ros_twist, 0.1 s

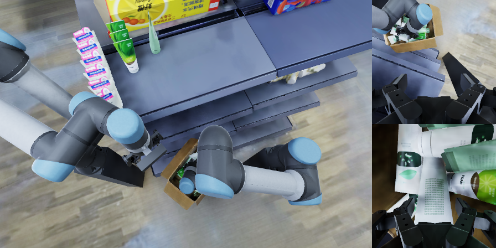R 56 -60 -239, 63 -21 -74, -32 81 -50, 66. L -29 142 295, 1 1 -100, -68 74 0, 85. Camera -193 -1 1021, 35 0 -94, 0 -100 0

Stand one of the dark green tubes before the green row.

right_twist: {linear: {x: 0.000, y: 0.000, z: 0.000}, angular: {x: 0.00, y: 0.00, z: 0.00}}
right_gripper: {position: 0.066}
left_twist: {linear: {x: 0.000, y: 0.000, z: 0.000}, angular: {x: 0.00, y: 0.00, z: 0.00}}
left_gripper: {position: 0.085}
